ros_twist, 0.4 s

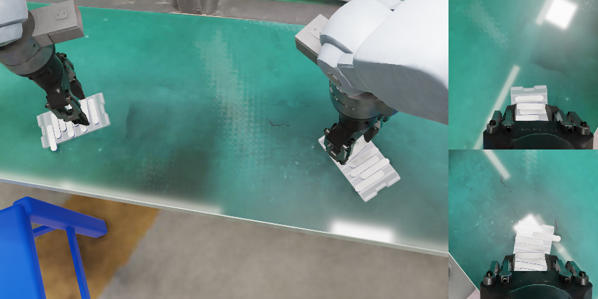R 470 -227 32, -1 1 -100, 71 -71 -2, 48. L 542 212 27, 0 0 -100, -95 -30 1, 48. Camera 153 -201 861, 35 19 -92, 7 -98 -17

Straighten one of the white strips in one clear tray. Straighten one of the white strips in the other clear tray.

right_twist: {linear: {x: 0.002, y: 0.000, z: -0.005}, angular: {x: 0.00, y: -0.01, z: -0.38}}
right_gripper: {position: 0.044}
left_twist: {linear: {x: 0.001, y: -0.002, z: -0.006}, angular: {x: -0.02, y: 0.00, z: 0.13}}
left_gripper: {position: 0.044}
